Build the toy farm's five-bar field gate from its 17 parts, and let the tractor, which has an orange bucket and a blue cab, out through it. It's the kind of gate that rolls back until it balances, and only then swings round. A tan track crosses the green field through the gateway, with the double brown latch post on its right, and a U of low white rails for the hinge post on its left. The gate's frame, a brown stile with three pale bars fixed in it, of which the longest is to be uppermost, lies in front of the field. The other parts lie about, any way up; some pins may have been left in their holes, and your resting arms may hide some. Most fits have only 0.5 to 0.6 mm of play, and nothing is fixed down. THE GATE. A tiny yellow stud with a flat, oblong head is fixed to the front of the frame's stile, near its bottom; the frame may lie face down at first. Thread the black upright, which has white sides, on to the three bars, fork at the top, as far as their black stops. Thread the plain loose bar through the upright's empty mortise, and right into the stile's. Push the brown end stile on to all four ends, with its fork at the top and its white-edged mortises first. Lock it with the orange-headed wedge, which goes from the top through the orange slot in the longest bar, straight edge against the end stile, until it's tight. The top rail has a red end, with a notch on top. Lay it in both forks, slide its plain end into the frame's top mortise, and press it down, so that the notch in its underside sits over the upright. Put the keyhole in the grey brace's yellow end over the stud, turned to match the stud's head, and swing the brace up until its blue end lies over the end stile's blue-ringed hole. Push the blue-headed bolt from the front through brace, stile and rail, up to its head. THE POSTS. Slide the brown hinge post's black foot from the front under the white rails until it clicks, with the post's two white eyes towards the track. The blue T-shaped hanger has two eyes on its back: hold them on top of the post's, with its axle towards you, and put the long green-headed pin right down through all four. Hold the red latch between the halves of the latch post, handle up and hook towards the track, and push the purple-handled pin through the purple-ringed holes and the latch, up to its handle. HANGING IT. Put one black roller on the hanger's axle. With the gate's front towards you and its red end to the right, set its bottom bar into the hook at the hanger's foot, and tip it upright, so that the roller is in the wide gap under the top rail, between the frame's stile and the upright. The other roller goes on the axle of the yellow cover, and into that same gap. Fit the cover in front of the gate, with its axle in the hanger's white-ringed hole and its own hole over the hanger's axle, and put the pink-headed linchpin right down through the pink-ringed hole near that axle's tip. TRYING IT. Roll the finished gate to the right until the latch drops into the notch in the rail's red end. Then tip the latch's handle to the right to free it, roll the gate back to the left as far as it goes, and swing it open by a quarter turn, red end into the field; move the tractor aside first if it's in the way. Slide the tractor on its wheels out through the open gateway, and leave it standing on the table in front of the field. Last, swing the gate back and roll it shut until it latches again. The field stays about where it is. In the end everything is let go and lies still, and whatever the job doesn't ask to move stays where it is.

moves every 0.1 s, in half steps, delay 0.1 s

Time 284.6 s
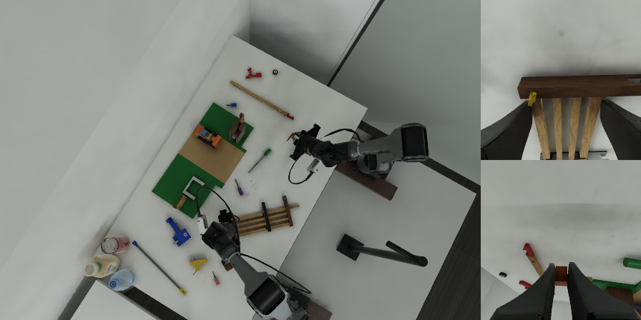C581 R547848324464584541442515420011 L493862242524597507476499597065

R470496422491464512491
R473496414491462512491
R477496421493464511491
R479496417491464512491
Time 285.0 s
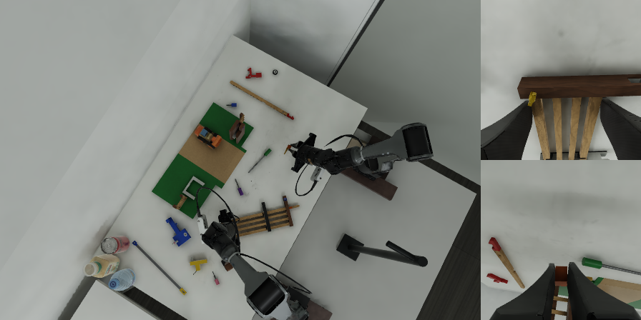C581 R544848313455583532457511410011 L493862242524597507476499597065

R481496409488462512491
R485496416490466511491
R490496413487464510491
R496498407487460510491
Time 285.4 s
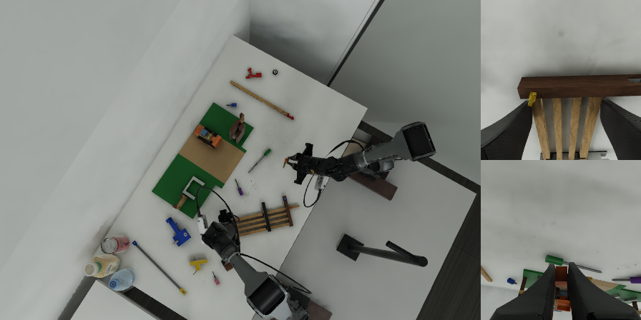C581 R542848302447582521473508404011 L493862242524597507476499597065

R497498416489464509491
R502500408486464508491
R507502405486462508491
R511504412485466506491
